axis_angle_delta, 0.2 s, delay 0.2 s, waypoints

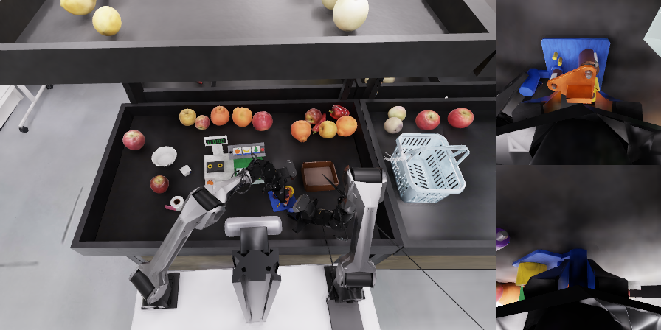R 285 -170 32, 45 61 -65, -80 60 1, 21. L 362 -143 74, 6 -43 -90, 98 19 -3, 48. Camera -160 -4 1084, 54 0 -84, -3 -100 -2

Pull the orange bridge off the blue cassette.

right position: 0.0 0.0 0.0; rotation: -0.64 0.68 0.36 0.6; gripper: 0.0
left position: 0.2 0.1 -0.7; rotation: 0.49 -0.23 0.84 0.6; gripper: 4.9
